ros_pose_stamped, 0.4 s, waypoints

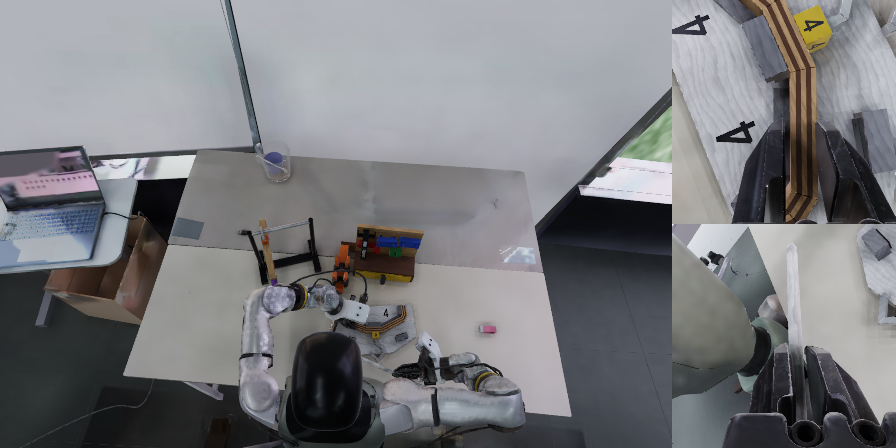R 99 -161 106, -4 89 -45, 70 -30 -64, 8. L 237 -62 29, -17 -54 -83, -95 31 0, 14. Camera -90 -17 1136, 51 2 -86, 4 -100 0
right_pose: {position: {x: 0.0985, y: -0.1609, z: 0.1061}, orientation: {x: -0.785, y: -0.334, z: -0.184, w: 0.489}}
right_gripper: {position: 0.0076}
left_pose: {position: {x: 0.2375, y: -0.0619, z: 0.0290}, orientation: {x: 0.561, y: -0.774, z: 0.175, w: 0.238}}
left_gripper: {position: 0.0137}

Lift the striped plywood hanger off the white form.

right_pose: {position: {x: 0.0983, y: -0.1606, z: 0.1063}, orientation: {x: -0.784, y: -0.334, z: -0.184, w: 0.489}}
right_gripper: {position: 0.0000}
left_pose: {position: {x: 0.2371, y: -0.0615, z: 0.0501}, orientation: {x: 0.561, y: -0.774, z: 0.174, w: 0.238}}
left_gripper: {position: 0.0000}
